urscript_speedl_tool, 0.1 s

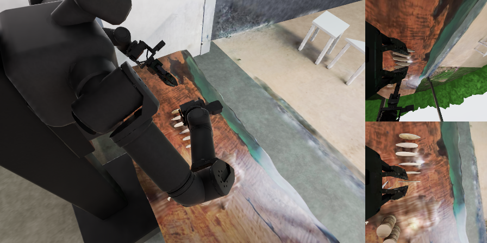R 74 873 501, 16 99 6, 36 0 -93, 23. L -39 797 772, 72 61 -34, 36 -74 -57, 43. Camera 960, 0 83 56, 100 0 0

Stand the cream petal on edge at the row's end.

speedl(in_tool([0.030, 0.056, -0.104, 0.00, 0.00, 0.00]), a=5) # right
rq_move(186) # right
speedl(in_tool([0.000, 0.000, 0.000, 0.00, 0.00, 0.00]), a=5) # left
rq_move(140) # left
